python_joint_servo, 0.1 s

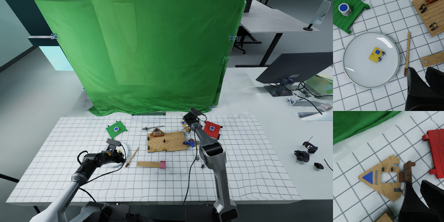R joints 18 131 -107 -32 50 64, 528 -219 74, 40 -28 -87, -54 -84 2, 20. L joints -6 63 -38 -8 40 17, 257 242 140, 46 -16 -87, -32 -95 1, 23. Camera -58 -43 899, 65 2 -76, 2 -100 -1
right.servo_j([0.311, 2.280, -1.873, -0.558, 0.865, 1.109])
right.gripper.move(0.020)
left.servo_j([-0.102, 1.108, -0.659, -0.142, 0.690, 0.298])
left.gripper.move(0.023)

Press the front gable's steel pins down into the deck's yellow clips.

right.servo_j([0.303, 2.299, -1.875, -0.562, 0.822, 1.108])
